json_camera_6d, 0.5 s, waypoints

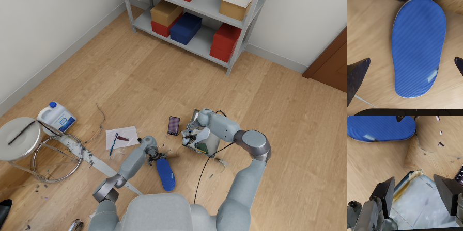R 77 179 1293, -37 57 73, -42 -81 42, 51. L -108 352 1381, 15 60 79, 92 -38 12, 101. Camera 1481, -2 -45 -89
{"right": {"position": [0.077, 0.179, 1.293], "rotation": [-0.832, 0.151, -0.534, -0.415, -0.808, 0.418], "gripper": 0.051}, "left": {"position": [-0.108, 0.352, 1.381], "rotation": [-0.365, -0.705, 0.608, 0.919, -0.376, 0.116], "gripper": 0.101}}

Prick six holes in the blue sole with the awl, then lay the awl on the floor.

{"right": {"position": [0.113, 0.138, 1.298], "rotation": [-0.727, 0.416, -0.546, -0.643, -0.692, 0.328], "gripper": 0.052}, "left": {"position": [-0.091, 0.357, 1.411], "rotation": [-0.417, -0.590, 0.691, 0.894, -0.404, 0.194], "gripper": 0.101}}
